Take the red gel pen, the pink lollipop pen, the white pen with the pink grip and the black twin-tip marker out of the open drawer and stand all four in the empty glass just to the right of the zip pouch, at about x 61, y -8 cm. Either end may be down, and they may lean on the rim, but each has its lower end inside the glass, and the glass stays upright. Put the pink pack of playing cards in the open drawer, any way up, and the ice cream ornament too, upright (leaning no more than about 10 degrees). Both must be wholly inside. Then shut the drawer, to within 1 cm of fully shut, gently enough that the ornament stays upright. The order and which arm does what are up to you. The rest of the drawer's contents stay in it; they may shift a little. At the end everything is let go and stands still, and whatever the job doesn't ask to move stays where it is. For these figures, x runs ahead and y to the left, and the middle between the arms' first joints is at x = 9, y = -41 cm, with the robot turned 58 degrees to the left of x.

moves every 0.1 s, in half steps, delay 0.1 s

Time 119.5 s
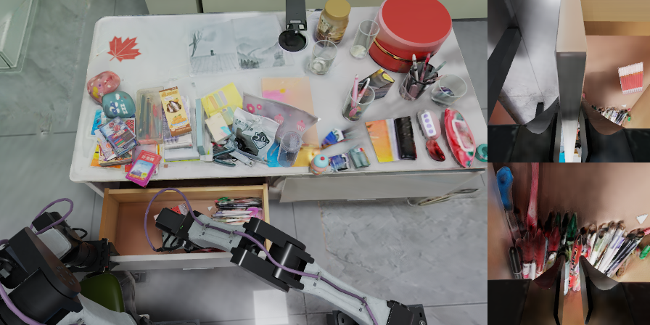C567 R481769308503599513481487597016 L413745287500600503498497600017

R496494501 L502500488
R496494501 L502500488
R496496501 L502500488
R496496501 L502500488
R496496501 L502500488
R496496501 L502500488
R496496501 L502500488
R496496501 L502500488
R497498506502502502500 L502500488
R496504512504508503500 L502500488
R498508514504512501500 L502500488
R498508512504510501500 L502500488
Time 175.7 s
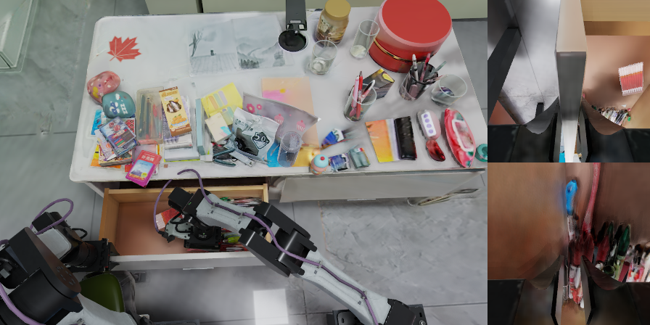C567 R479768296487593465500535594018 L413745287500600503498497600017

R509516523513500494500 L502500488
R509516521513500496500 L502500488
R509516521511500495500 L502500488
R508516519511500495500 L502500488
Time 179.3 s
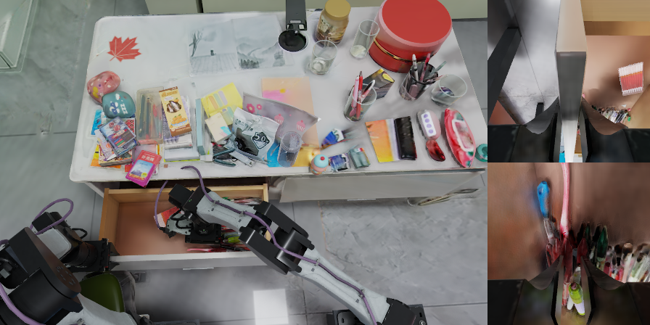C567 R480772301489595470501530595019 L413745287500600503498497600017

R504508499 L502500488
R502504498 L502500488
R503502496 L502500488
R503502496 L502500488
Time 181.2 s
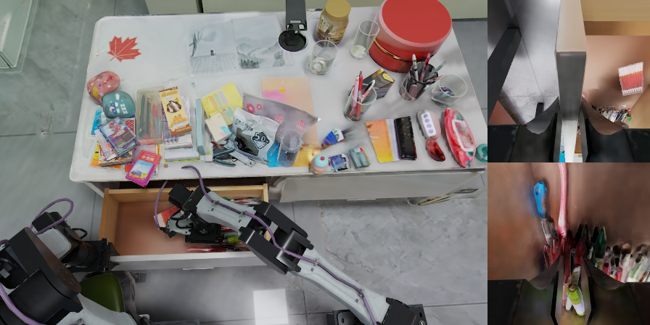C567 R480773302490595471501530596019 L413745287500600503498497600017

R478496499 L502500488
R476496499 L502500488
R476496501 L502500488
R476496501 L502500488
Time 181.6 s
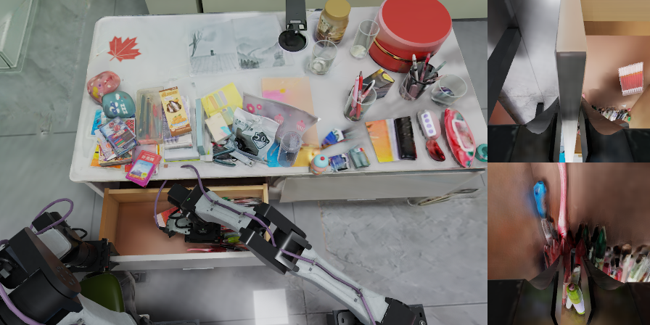C567 R480773302492595470501531595019 L413745287500600503498497600017

R476496501503502504500 L502500488
R476496501503502506500 L502500488
R476496501503502506500 L502500488
R476496501503500506500 L502500488
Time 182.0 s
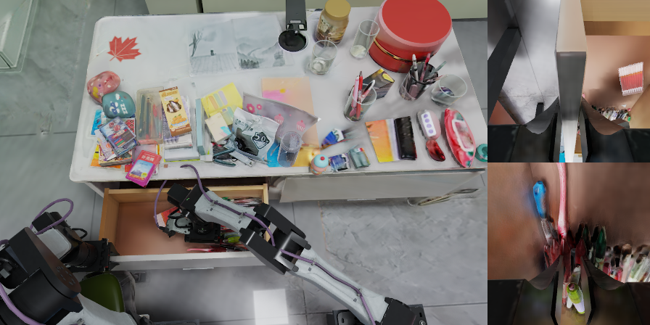C567 R480773302492595469502531595019 L413745287500600503498497600017

R476496501503500506500 L502500488
R476496501503500506500 L502500488
R478496501503500508500 L502500488
R479496505503500508500 L502500488
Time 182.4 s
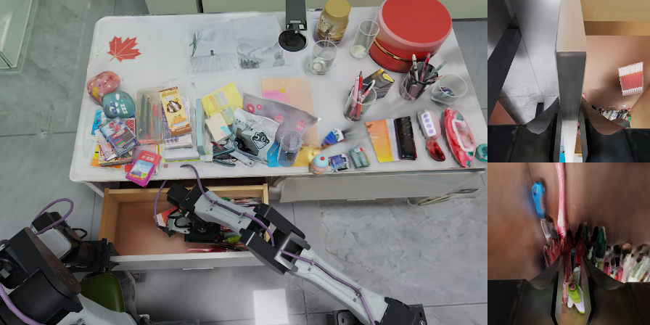C567 R480773302493595469504531595019 L413745287500600503498497600017

R479496505503498508500 L502500488
R479496505503498508500 L502500488
R479496505503498508500 L502500488
R479496505503500508500 L502500488
R481496506503500508500 L502500488
R481496504503500508500 L502500488
R484496502501500506500 L502500488
R484496502501500506500 L502500488
R485496504501500506500 L502500488
R485496504503500506500 L502500488
R487496504501500506500 L502500488
R487496504501500506500 L502500488
R487496504501500506500 L502500488
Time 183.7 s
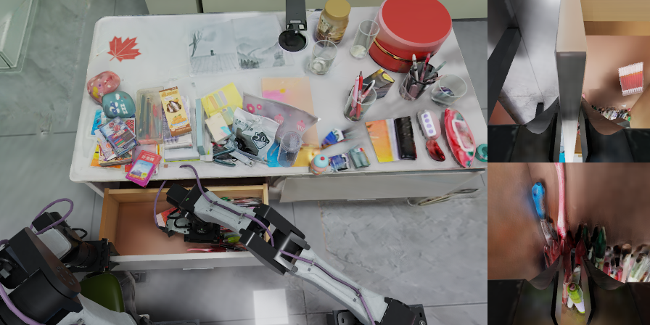C567 R480773302493595470503530595019 L413745287500600503498497600017

R487496504501500506500 L502500488
R487498504 L502500488
R487496504 L502500488
R487496504 L502500488
R489498505 L502500488
R489498505 L502500488
R487498504 L502500488
R490492503 L502500488
R494488503 L502500488
R496484503 L502500488
R497478504 L502500488
R500470502 L502500488
R504462501 L502500488
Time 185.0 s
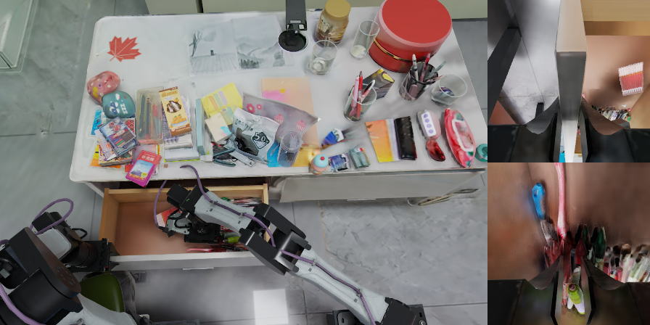C567 R479773302491595471503530595019 L413745287500600503498497600017

R512456498500500498500 L502500488
R523450493499502494500 L502500488
R540448485496506487500 L502500488
R555446479494510481500 L502500488
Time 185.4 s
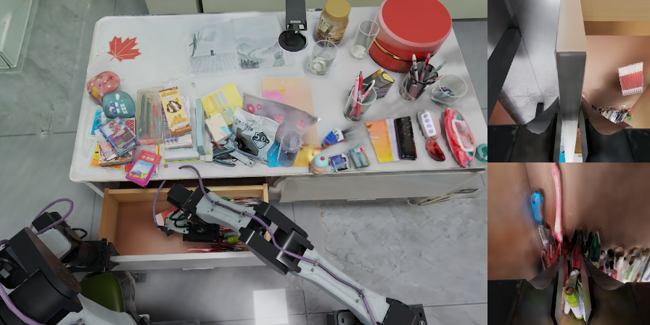C567 R478772303487595473502527596019 L413745287500600503498497600017

R559446480493512479500 L502500488
R559448482495512479500 L502500488
R565452480493512475500 L502500488
R565458480491510475500 L502500488
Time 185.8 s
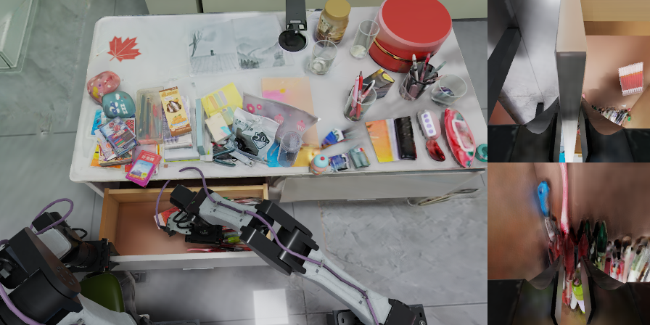C567 R480770301485596475504526596019 L413745287500600503498497600017

R570462477490508472500 L502500488
R574464475488508470500 L502500488
R580462472488508468500 L502500488
R585460471486510466500 L502500488
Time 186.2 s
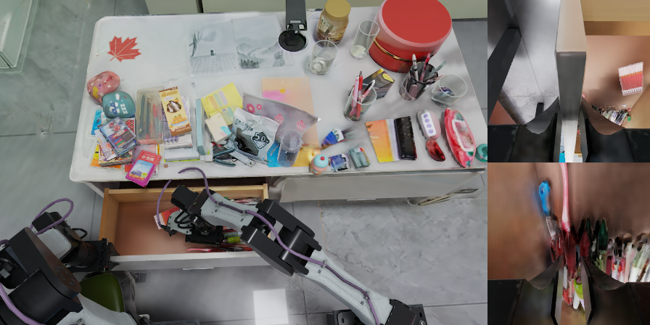C567 R480769301483596476506526596019 L413745287500600503498497600017

R589462469487510464500 L502500488
R589464469487508464500 L502500488
R587468469485506464500 L502500488
R587470469485504464500 L502500488
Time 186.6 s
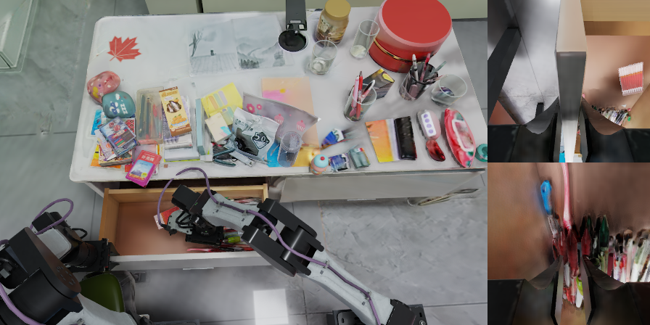C567 R480768301482596477508525596019 L413745287500600503498497600017

R587470469485504464500 L502500488
R587470469485504464500 L502500488
R587470467485504464500 L502500488
R585472469485504464500 L502500488
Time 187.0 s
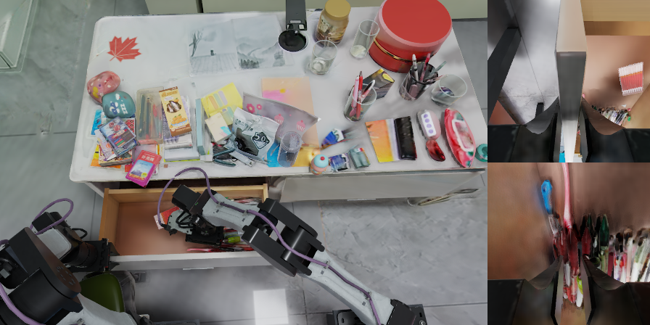C567 R480768301482596477508525596019 L413745287500600503498497600017

R585480467483504463500 L502500488
R581488464481502463500 L502500488
R580490460480502465500 L502500488
R580490458480502465500 L502500488
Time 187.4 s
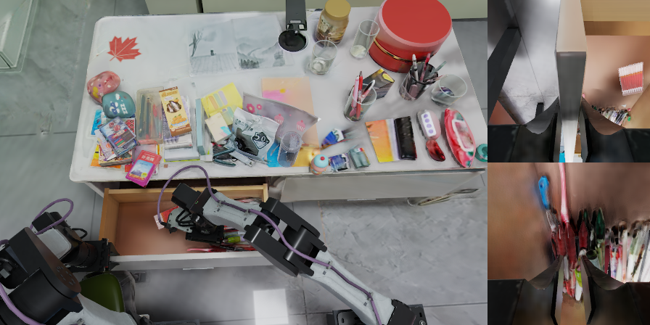C567 R480765302482596479510523597019 L413745287500600503498497600017

R578492458480500465500 L502500488
R578492458478500465500 L502500488
R576496456478500467500 L502500488
R576496456478500467500 L502500488
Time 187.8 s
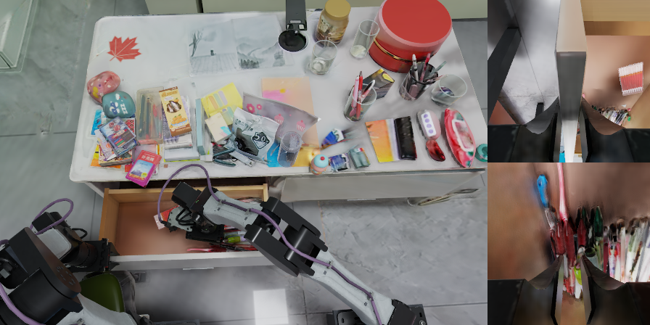C567 R480765303482596479510523597019 L413745287500600503498497600017

R575498453478500467500 L502500488
R575498453478500467500 L502500488
R575498453478500467500 L502500488
R575498453478500467500 L502500488
R500500500500500500500 L502500488
L502500488
L502500488
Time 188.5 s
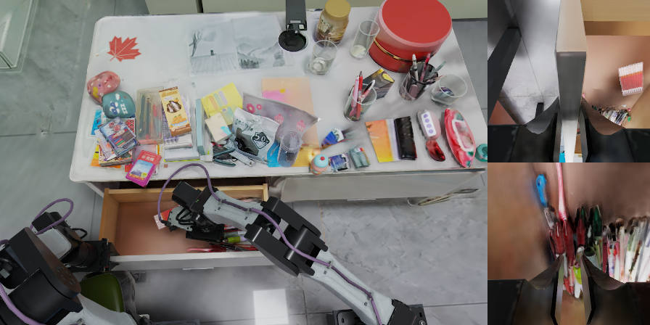C567 R481765303482596480511522597019 L413745287500600503498497600017

R501500492 L502500488
R500498486 L502500488
R500498486 L502500488
R500498486 L502500488
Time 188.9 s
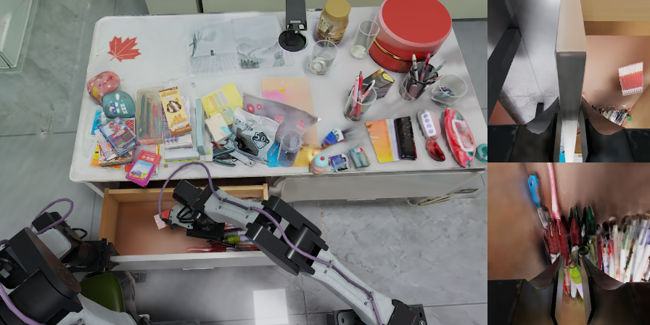C567 R481765305482597482511521597019 L413745287500600503498497600017

R500498486 L502500488
R500498486 L502500488
R500500486 L502500488
R502500488 L502500488
R501500490 L502500488
R503504490 L502500488
R504508488 L502500488
R504512488 L502500488
R504516488 L502500488
R504520488 L502500488
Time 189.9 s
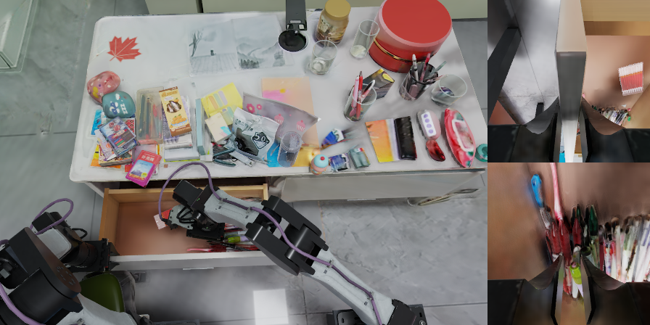C567 R481765304482596481511522597019 L413745287500600503498497600017

R504524488 L502500488
R503528490 L502500488
R503532492 L502500488
R503534492 L502500488
